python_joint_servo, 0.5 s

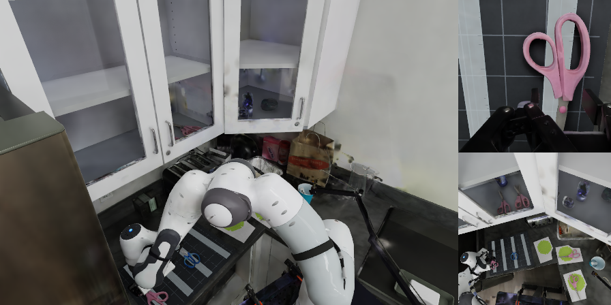R joints 36 45 6 -109 -9 152 31, 453 406 41, -2 -2 -100, -28 96 -1, 52. Camera -211 460 1067, 71 -46 -54, -55 -84 0
arm.servo_j([0.625, 0.794, 0.098, -1.895, -0.163, 2.657, 0.534])
arm.gripper.move(0.052)

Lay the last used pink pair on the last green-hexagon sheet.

arm.servo_j([0.635, 0.863, 0.086, -1.854, -0.166, 2.712, 0.545])
